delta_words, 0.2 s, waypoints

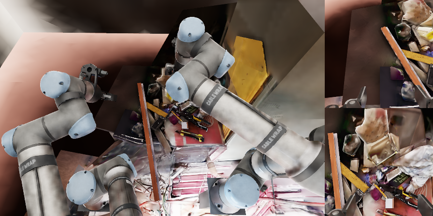R 85 630 544, 0 97 25, 100 -2 5, 88. L -249 655 452, 16 87 46, 96 -3 -27, 74. Camera 960, 0 86 51, 100 0 0

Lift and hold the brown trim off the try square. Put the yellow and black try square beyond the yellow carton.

R left 81 down 64 away 47 tipnear 9 ccw 2 tipright 1 close 5 L right 59 down 63 near 10 tipnear 1 cw 7 tipright 1 close 6
